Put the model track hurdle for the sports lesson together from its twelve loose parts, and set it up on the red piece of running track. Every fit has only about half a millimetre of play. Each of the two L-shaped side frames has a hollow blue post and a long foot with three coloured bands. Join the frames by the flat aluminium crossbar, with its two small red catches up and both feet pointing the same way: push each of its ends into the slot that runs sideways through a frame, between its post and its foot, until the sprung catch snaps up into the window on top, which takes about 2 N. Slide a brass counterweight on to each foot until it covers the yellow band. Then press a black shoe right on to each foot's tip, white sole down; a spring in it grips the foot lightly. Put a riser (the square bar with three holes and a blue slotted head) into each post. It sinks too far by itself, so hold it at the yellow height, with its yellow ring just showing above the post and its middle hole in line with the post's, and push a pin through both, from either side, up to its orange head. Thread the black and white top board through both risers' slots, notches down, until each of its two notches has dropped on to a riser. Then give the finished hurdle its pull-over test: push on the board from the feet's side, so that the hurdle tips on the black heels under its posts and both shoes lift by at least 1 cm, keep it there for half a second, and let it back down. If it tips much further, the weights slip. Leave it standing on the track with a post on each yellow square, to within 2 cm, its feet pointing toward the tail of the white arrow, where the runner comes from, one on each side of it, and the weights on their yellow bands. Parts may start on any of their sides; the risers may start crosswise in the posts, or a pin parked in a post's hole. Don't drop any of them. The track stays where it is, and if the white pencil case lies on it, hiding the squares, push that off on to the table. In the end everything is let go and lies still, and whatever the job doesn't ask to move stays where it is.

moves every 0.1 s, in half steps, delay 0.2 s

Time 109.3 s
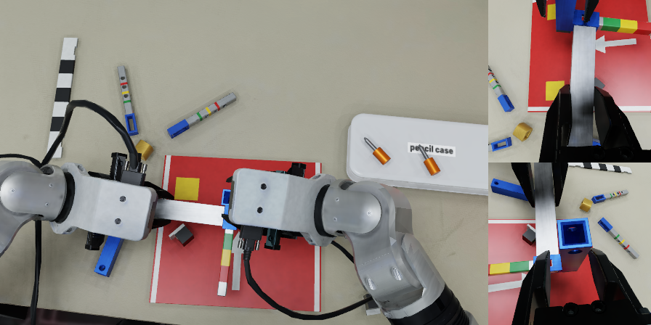C570 R494649295424558529514472595034e549634244 L481657290571570506485523404022e417625255

R498498500500498500467
R496498501500498500480
R496498499500498500486
R498498498500498500486
R498498498500498500486
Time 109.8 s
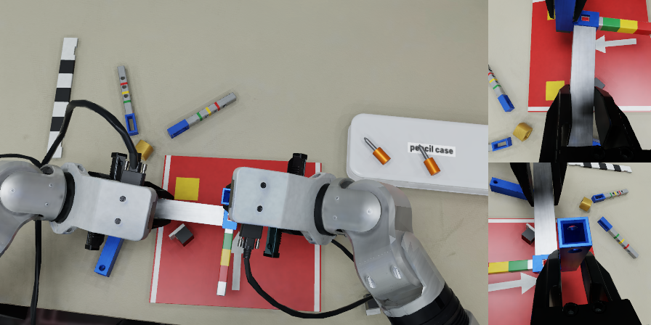C570 R494649295424558528514472595016e549634244 L481657290571570506485523404022e417625255

hold
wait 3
L500500500500500500515
L500500500500500500515
L489482498500500500513
L479464497
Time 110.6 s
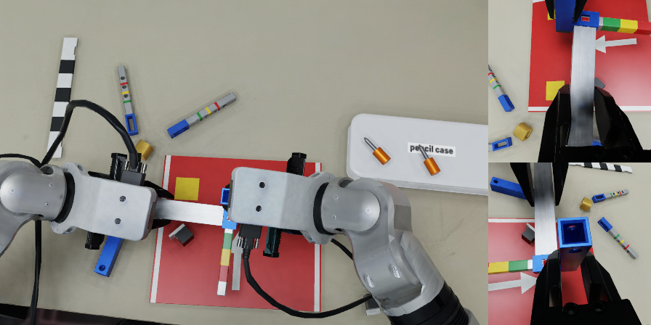C570 R494649295424559528513472595016e549634244 L481657290571570506485524404029e417625254

L476456501497490495500
L477460509495478489500
R509500521498512500490 L484474518493468485500
R517500537495524503490 L485484526494462483500
R522504552491532506490 L490492527494460483500
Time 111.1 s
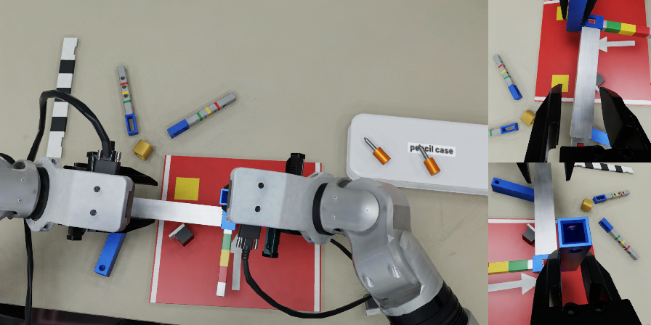C570 R494649295424559528513472595016e549634245 L477651291573568511494523403036e414623252

R524504554489534507490 L490496527492460483500
R525504556489534507490 L490496527491460486500
R527504555487536507490 L488498527489458488500
R526506554487536507490 L486500528488458490500
R526506554487536507490 L486502528488458492500
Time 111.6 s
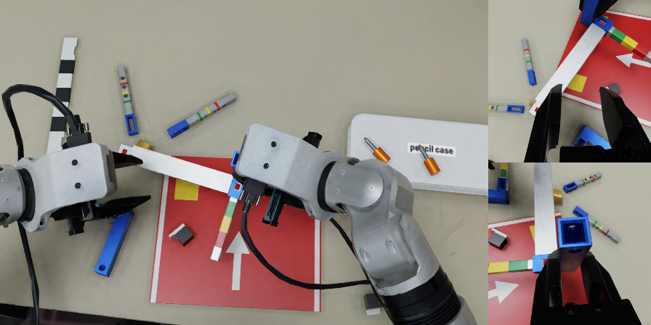C570 R498649306429558540534478591016e546633248 L476649297574560530525517405036e415626249

R526504552489534507490 L486502528487458495500
R526504554489534507490 L485504526485458497500
R526504552489534507490 L483512526482458500500
R526506552489534507490 L483522526480458502500
R526506552489534505490 L483546526479460505500
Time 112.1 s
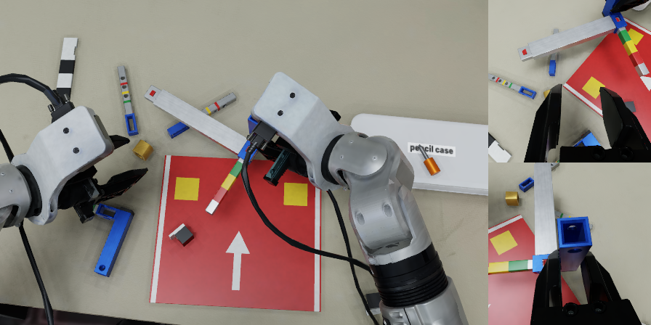C570 R503650318438558553557487581016e542632252 L474648305565559548555507417036e420631251

R525504548491530504490 L481564523479464507500
R520504534492522502490 L483560516483474508500
R516504525494516501490 L489550513488482509500
R510502518496512501490 L494542510492486508500
R506500517498510500490 L495542507491488506500
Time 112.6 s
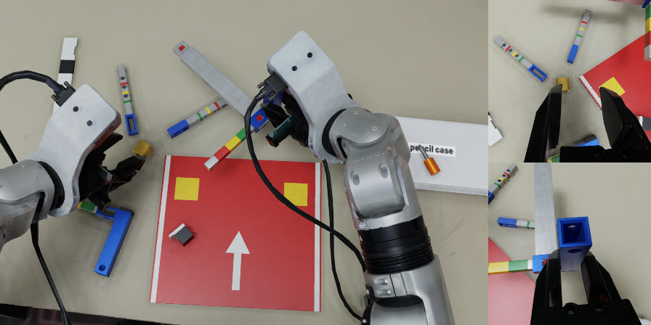C570 R507651327448560560573496568016e537629257 L471656311551566556575499434036e427637254

R505498515498508500490 L497534507493492506500e500500502
R505496513500506500490 L497528505495494505500e497496503
R505496511500506498490 L504524501494498501500
R502496510 L506520501496498501500
R500494510500504498490 L504520501494498501500
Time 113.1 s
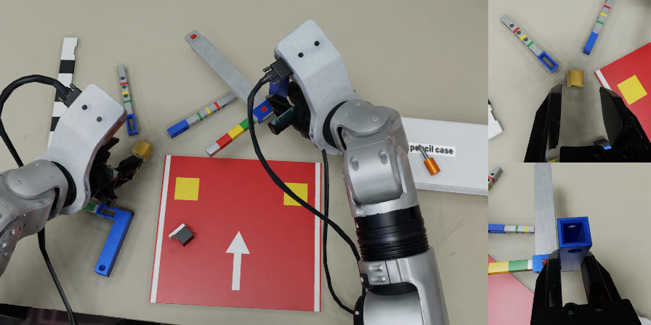C570 R509652330451561562578499562016e535627259 L469663313542570557581499441036e428638254

R502496510 L504520501496496501500
R500494508502504500490 L504516501
R499496506 L504510501
R499494504 L502506500
R498496502 L503504497
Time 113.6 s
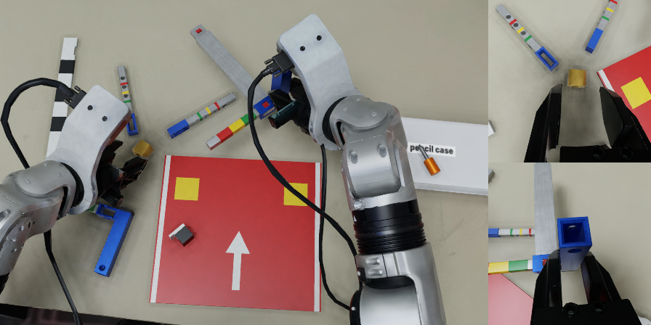C570 R510652332453562563581500559016e534626260 L469667314541572556582497444036e429638254

R498496500 L503504497
R498496500 L503504497
R498496500 L503502497
hold
hold
